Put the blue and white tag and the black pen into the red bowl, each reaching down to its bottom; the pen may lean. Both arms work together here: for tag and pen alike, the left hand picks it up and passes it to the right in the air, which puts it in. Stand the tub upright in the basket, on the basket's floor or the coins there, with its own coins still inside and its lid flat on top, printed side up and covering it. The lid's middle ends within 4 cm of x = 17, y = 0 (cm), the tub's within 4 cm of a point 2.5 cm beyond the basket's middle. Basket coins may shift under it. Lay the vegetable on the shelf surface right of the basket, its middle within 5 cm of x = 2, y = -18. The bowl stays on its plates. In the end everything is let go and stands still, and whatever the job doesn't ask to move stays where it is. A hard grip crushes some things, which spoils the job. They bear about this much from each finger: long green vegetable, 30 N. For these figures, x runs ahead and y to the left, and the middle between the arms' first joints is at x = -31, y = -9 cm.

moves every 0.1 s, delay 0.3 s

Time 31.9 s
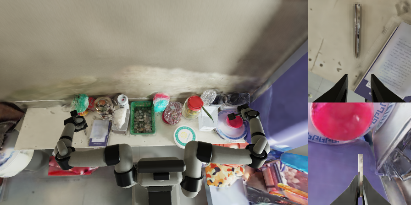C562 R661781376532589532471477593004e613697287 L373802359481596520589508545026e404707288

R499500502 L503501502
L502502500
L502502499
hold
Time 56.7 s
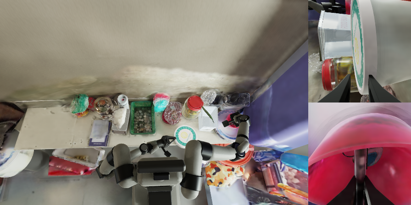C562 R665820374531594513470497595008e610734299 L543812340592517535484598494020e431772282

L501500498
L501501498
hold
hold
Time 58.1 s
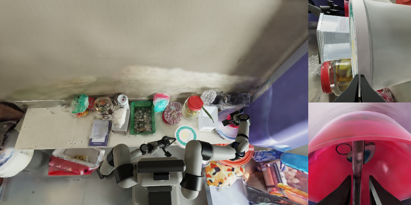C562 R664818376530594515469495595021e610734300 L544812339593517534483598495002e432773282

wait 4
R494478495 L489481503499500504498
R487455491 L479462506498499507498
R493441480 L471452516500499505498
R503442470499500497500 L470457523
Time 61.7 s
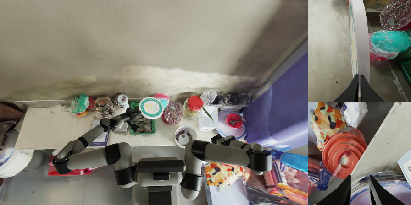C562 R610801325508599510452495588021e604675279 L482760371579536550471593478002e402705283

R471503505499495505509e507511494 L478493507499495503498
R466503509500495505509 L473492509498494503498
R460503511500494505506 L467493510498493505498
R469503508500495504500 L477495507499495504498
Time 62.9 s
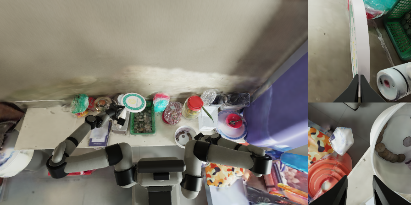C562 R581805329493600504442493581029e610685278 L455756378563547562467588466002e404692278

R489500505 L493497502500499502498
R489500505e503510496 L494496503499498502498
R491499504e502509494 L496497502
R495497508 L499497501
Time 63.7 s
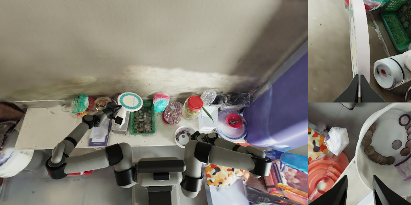C562 R576805331493600505441492581029e611689277 L451756379559550563466587463002e405691277

R498499501 L501498500
hold
hold
hold
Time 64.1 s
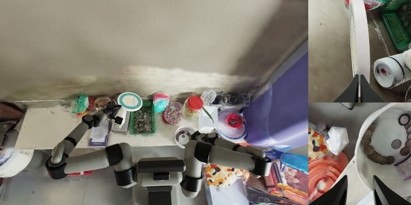C562 R576805331493600505441492580029e611689277 L450756379559550563466587463002e405691277

hold
R497511498
R496520496
R496523494
R497520492
R497516497
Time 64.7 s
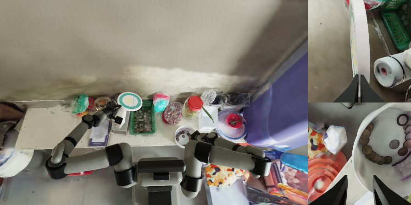C562 R575807332493600506439491579029e611691278 L450756379559550563466587464002e405690277

R499513499
R499512499
R500510500
R500510500
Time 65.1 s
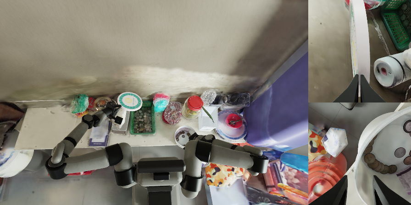C562 R574814330493600505440491579029e613696281 L450755379559550563466587464002e405690277

R501509500
R501510500
R501507500
R501503501
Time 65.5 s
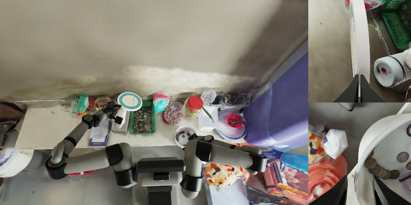C562 R574817330493600505440492579029e613699282 L450755379559550563466587464002e405690277

R501501501
R501501501
R501501501
R501501501
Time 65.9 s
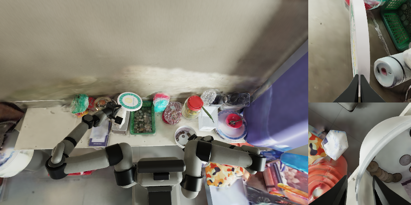C562 R573818329493600505440492579029e613700282 L450755379559550563466587464002e405690277

hold
hold
hold
R500500501500500500470
R500500501500500500470
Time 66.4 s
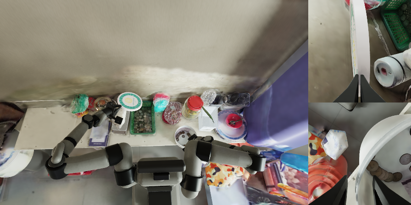C562 R574819330493600505440492580029e613700282 L450755379559550563466587464002e405690277

R500500500500500500484
hold
hold
hold
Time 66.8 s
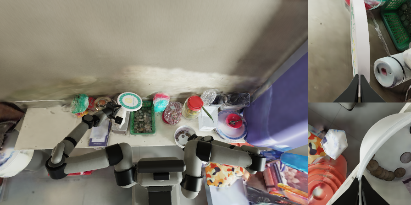C562 R574818330493600506440491580002e613701282 L450755379559550563466587464002e405690277

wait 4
R490482505500498500499
R479465510500496500499
R465457518501493501499
R461461525501491500499
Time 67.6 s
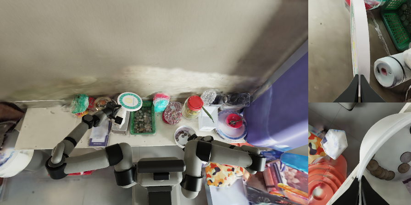C562 R573818330493600505440492580002e613700282 L450755379559550563466587464002e405690277

R463471523501492500499
R462477521501494501499
R467481519501495501499
R479487514501497501499
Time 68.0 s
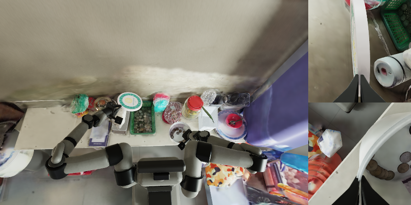C562 R559804336493600504432492573002e613699283 L450755379559550563466587464002e405690277

R477489515501497501499e495505515
R474490518e493509522
R466485528503497500499
R475486522503497501499
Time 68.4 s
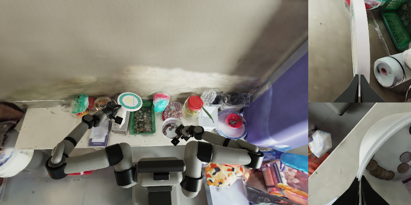C562 R550800340492600502430493571002e613704289 L450755379559550563466587464002e405690277

R479495515
R478498519
R467495527e486516532
R475494516e488504522
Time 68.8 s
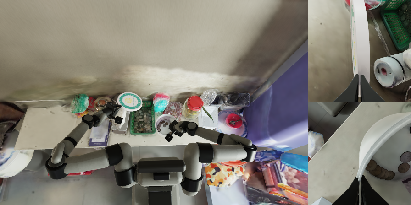C562 R540797347492600502428493569002e610709297 L450755379559550563466587464002e405690277

R478494517
R476495521
R468497523
R476495516
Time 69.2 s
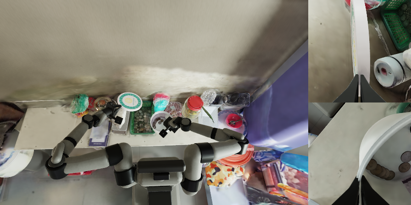C562 R531796354492600503428492569002e605715306 L450755379559550563466587464002e405690277

R478496516
R476497521
R468495527
R476494516
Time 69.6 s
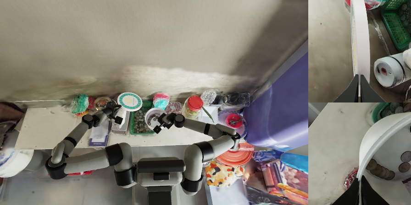C562 R521797360492600502428493569002e599721314 L450755379559550563466587464002e405690277

R477494516
R477496522
R468494528
R476493517
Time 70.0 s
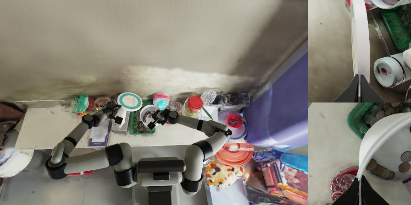C562 R512797367492600501428493569002e592726321 L450755379559550563466587464002e405690277

R479502514
R480512518
R477516520
R481519508
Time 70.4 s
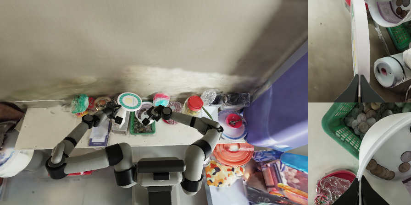C562 R503797374491600502428492569002e583730327 L450755379559550563466587464002e405690277

R490522501
R498524500
R500520500
R497514500
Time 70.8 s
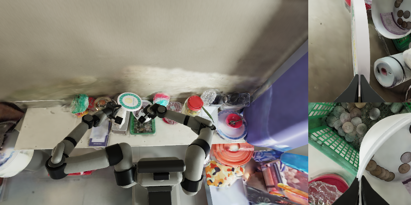C562 R497805379492600503429492570002e577734329 L450755379559550563466587464002e405690277

R497510500
R498508500
R499507500
R499508500
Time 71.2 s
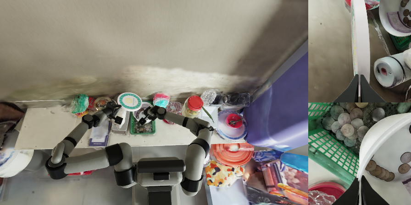C562 R497811379492600503429492570002e575738329 L450755379559550563466587464002e405690277

R499508500
R500508500
R500507500
R501504500
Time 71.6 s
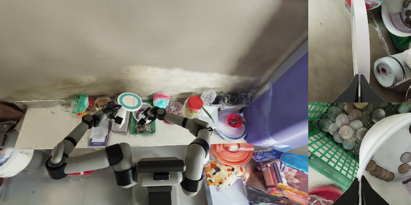C562 R497814379492600503429492570002e574739328 L450755379559550563466587464002e405690277

R501502500
hold
hold
hold
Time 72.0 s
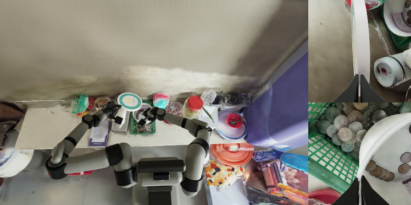C562 R497816379491600503429491569002e574740328 L450755379559550563466587464002e405690277

hold
R500501500501499500520
R500501499501499500520
R500500499500500500516
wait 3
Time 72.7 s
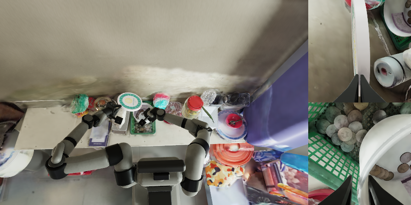C562 R497816379492600504428491569020e574740328 L450755379559550563466587464002e405690277

hold
R503485500 L508506500501499499498
R506470499500499500500 L516511499502498499498
R508462500 L521516497502498498498
R519466505503498498500 L522519495501498497498
R529473503504496497500 L521518497501498497498
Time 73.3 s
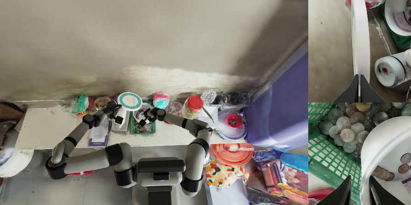C562 R497812377491600503427492568021e576738328 L452756380557549565466587465002e404692278

R535479500503495497500 L521516497501498497498
R535479500503495497500 L521517496502497497498
R534478502503494497500 L521517495502496497498
R534477503504494498500e523482485 L521518495501496496498
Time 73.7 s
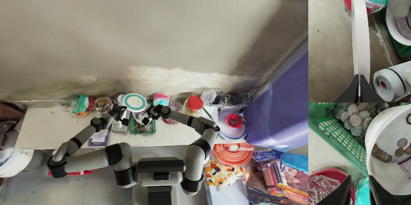C562 R506801378493600506423490564021e584730326 L460762380556547568469589466002e403697279

R534478503504494498500e523483483 L521518496502496497498
R534480500503494497500 L520518496502495497498
R535482499503494497500 L521518495502494497498
R535479500504493497500 L519518495502493497498
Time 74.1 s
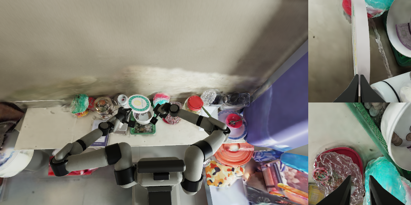C562 R519792379495599511418489556021e593722320 L467768379553543573472590467002e402704281

R534478503504493498500 L519518494501493497498e504524508
R534479502504493498500 L517518494501493497498e505524509
R534481501504491497511 L513510500504493498498
R535481500504490497511e513486480 L509505504505492499498
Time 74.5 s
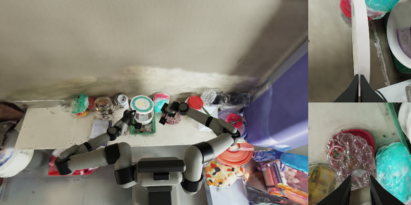C562 R532786378498599514412492547021e601714313 L475776377547540579479592466002e402714284

R535482501504490497507e512488480 L511515496501492498498
R536486500504490497500 L510516494501492498498
R537493495502489496500 L509512495501492498498
R536489499503489496500 L507512495501493499498e508519506
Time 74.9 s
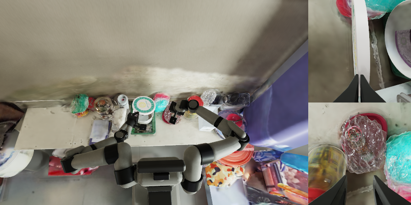C562 R546777380499598521406492534031e606706306 L478780378538536585483593469002e404724286

R538489501503488496500 L507512495501492499498e509521506
R537490500503487496500 L505510498502491499498
R531491501503490496500 L505506500502492499498
R531493499502489496500e505498490 L506513495501492499498
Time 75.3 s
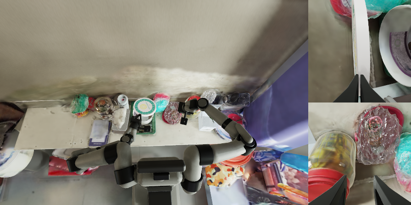C562 R559775378500598522401496517031e609702300 L481785375529535589488594468002e407733287

R533494499502485496500e506500490 L505515495501490499498
R527499496501490497500 L505513495501493499498
R526503493500490497500 L506511495501493499498
R531497496502486496500 L504511496502491499498
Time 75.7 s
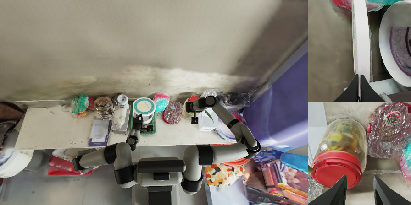C562 R570770379501596527400501501031e610699297 L481786376518531593492595470002e410740289

R528496498501490496500 L506511495501493499498
R524498496500490497500 L507510495501494499498e515526493
R521499497501488498500 L504509496502493499498e516527492
R527498496501490496500 L504514495500492499498
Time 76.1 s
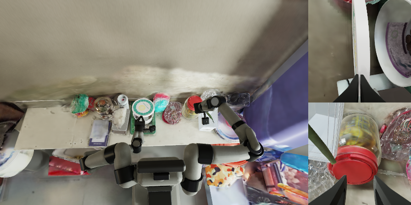C562 R582769378502595530401507485031e612698293 L482790375508529595496596471002e415750289

R515500495500494498500 L503510496500495500498
R510500496500495499500 L504505498501497500498
R510499498501494499500 L503506497500497500498
R513498500501495498500 L503507496500496500498e510516491
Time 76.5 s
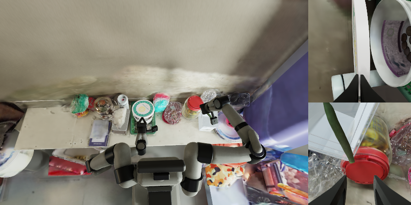C562 R592768378502595532405512470031e613696290 L484793374498527596500596473002e421759288

R510498500501496499500 L503506496500497500498e510516489
R507499501501496499500 L502508496499497499498
R507499501501496499500 L501507498500497500498
R505498501501496500500 L500504499
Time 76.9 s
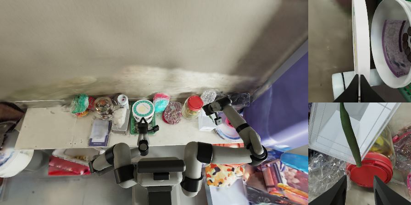C562 R596768377501595532408513464031e613695288 L485794374495526597501597474002e424762287

R506498500501496500500 L500503499501497500498
R505498501501497499500 L500503499
R502499501 L500502499
R498500501 Le502505494
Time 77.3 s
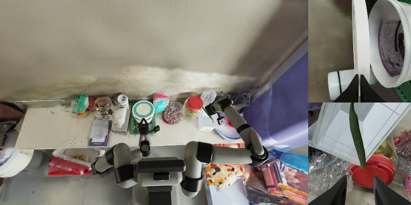C562 R599767376500594533410514459031e613695288 L485796373492526596502596474002e426765285

R498500501 Le502504494
L501503498
L502503499
hold
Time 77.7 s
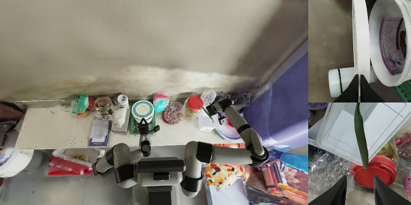C562 R599767376501594533410515459031e613694287 L484796373489525596502597475002e427766285

hold
hold
hold
hold
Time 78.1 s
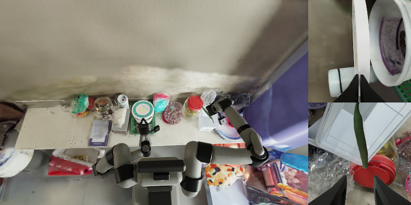C562 R599767377501594533410515458031e613694287 L485796373490525596502597475002e427767284

hold
hold
hold
hold
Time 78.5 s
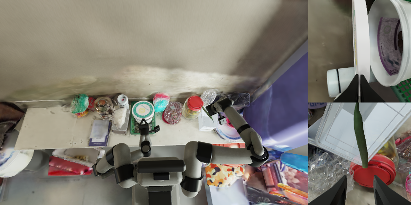C562 R599767377501594533410515458031e613695287 L485796373490526596502597475002e428768283

R503515499 L501507499
R505528499 L503515499
R506534496 L504518497
R506527495 L504512498
R504520500 L502509498
R504518502501500499500 L501507499499500499498e506508489
R503518502 L500508499e505508488
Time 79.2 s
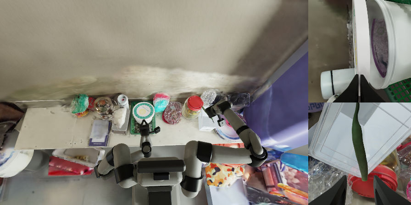C562 R600776376500594533411515458031e614697288 L486802373490526596502597474002e430770281

R502516500 L501507498
R502511500 L502504498
R502509501 L501504499
R502509502 L500507498
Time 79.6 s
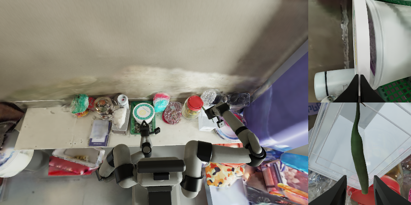C562 R601782377500594534411516457031e614700289 L486805373490527596502596473002e431772279

R502510502 L500508498
R502510502 L500509497
R502510502 L500510497
R501507502 L500508497e504504493
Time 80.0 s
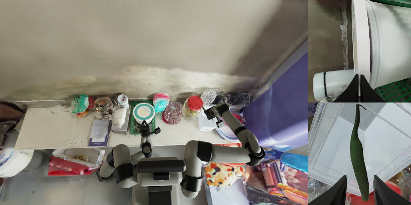C562 R601784377500594534411515457031e614702290 L486806373490525596502597475002e432773278

R501503501 L500506498e503503494
R503501501 L500506497497500500498
R503501501e502505500 L501504497
R503501501 L501504498
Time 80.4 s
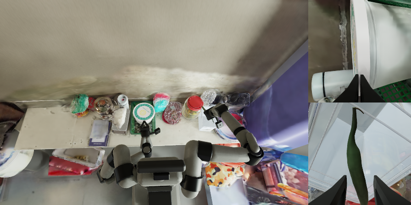C562 R601787378500594534411515457031e615704291 L486807373490524596502597476002e433774277

R501505495 L501503498
R500506494 L501503498
R502498501 L501503498
R502497502 L502503498
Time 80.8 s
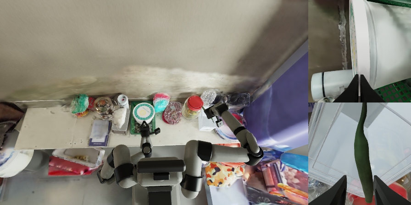C562 R601787378500594535411516457031e615705291 L486807373490525596502597475002e433774276

L501502498
hold
hold
hold
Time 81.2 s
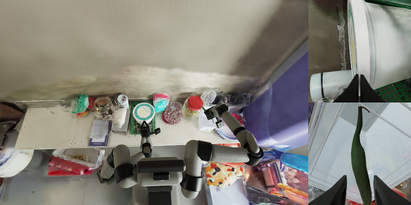C562 R602787378501594534411516458031e615705291 L487807373491526596502596474002e433774276

hold
hold
hold
R500500500500500500495 L500500500500500500514
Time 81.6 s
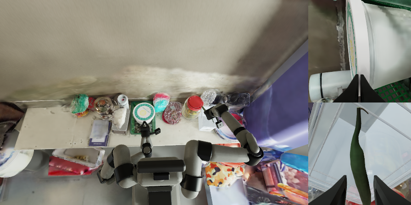C562 R602787378501594535411516458031e615705290 L487808373491527596502596474002e433774276

R500500501500500500495 L500500500500500500512
R500500500500500500494 L500498500501500500510
R499500501500500500494 L499497502
R499500501500500500494 L499497501
R500500500500500500494 L499497502
R500500501500500500494 L500497501
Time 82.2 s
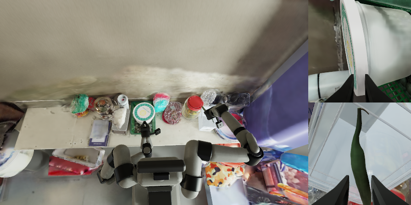C562 R602787378501594534411516458023e615705290 L487809372491528595503596472012e433774276

R500500501500500500494 L500498501
R499500501500500500494
R500500500500500500495
hold
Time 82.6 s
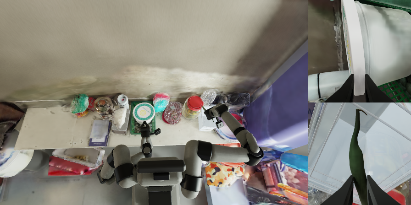C562 R602787378501594534411516458014e615705291 L487809372491528596503596472013e433774276

hold
hold
hold
hold
